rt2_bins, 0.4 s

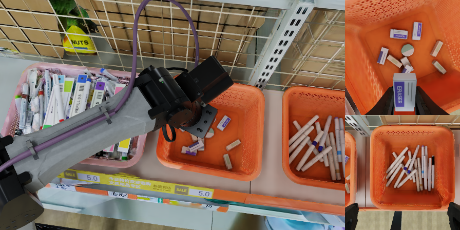R 272 -353 298, 46 1 -89, 1 -100 -1, 90. L 306 -34 168, 27 -23 -93, -40 -91 11, 19. Camera 53 -14 803, 37 5 -93, 13 -99 0

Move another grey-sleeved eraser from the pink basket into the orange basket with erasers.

0 128 128 128 128 128 128 0 121 97 109 131 132 114 216
